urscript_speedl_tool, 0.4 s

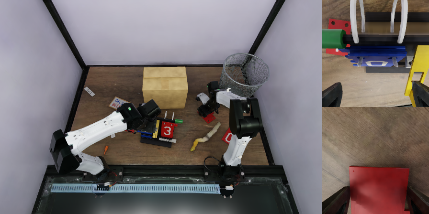R 257 945 536, -12 98 17, 81 0 58, 64. L -90 783 370, 6 94 33, 99 0 -16, 76. Camera 959, -1 86 52, 100 1 0

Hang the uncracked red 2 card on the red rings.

speedl(in_tool([0.002, -0.003, -0.022, 0.01, -0.01, 0.00]), a=5) # right
rq_move(195) # right
speedl(in_tool([0.000, 0.000, 0.000, 0.00, 0.00, 0.00]), a=5) # left
rq_move(45) # left
